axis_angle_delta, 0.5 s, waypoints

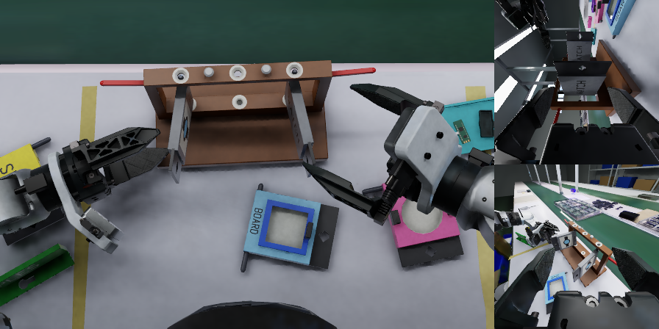R 266 -72 192, 51 82 -26, 85 -53 0, 82. L 278 110 77, 38 -92 1, 1 0 -100, 82. Camera 87 5 847, 22 1 -98, 0 -100 -1

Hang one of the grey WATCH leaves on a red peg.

left position: 0.9 -1.7 0.1; rotation: -0.53 -0.36 0.77 0.6; gripper: 8.2
